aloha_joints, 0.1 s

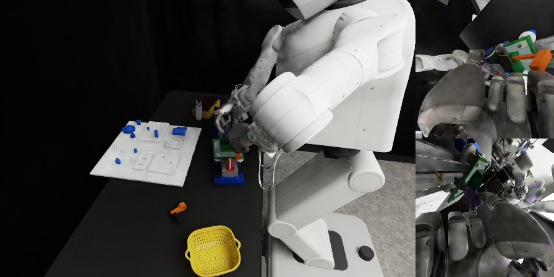R joints 67 -50 -18 99 -76 -30 10, 328 17 134, -15 85 -51, -98 -18 -1, 14, tips -42 -84 194, -41 -104 195, -24 -78 97, -5 -82 91, 16 -87 80. L joints 85 -51 -43 124 -78 -45 -28, 262 57 143, -6 -61 -79, 97 13 -18, 54, tips -51 64 199, -50 130 200, -25 77 99, -5 79 94, 14 83 84. Camera 247 833 733, 15 -78 -61, -98 -19 0
[1.475, -0.889, -0.749, 2.156, -1.364, -0.785, -0.496, 0.58, -0.051, 0.064, 0.199, -0.050, 0.130, 0.200, -0.025, 0.077, 0.099, -0.005, 0.079, 0.094, 0.014, 0.083, 0.084, 1.164, -0.868, -0.306, 1.724, -1.325, -0.521, 0.174, 0.15, -0.042, -0.084, 0.194, -0.041, -0.104, 0.195, -0.024, -0.078, 0.097, -0.005, -0.082, 0.091, 0.016, -0.087, 0.080]

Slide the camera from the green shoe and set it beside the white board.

[1.535, -0.981, -0.753, 2.190, -1.330, -0.696, -0.373, 0.11, -0.051, 0.064, 0.199, -0.050, 0.130, 0.200, -0.025, 0.077, 0.099, -0.005, 0.079, 0.094, 0.014, 0.083, 0.084, 1.175, -0.904, -0.299, 1.733, -1.313, -0.508, 0.203, 0.00, -0.041, -0.084, 0.194, -0.041, -0.104, 0.195, -0.024, -0.078, 0.097, -0.005, -0.082, 0.092, 0.016, -0.087, 0.080]
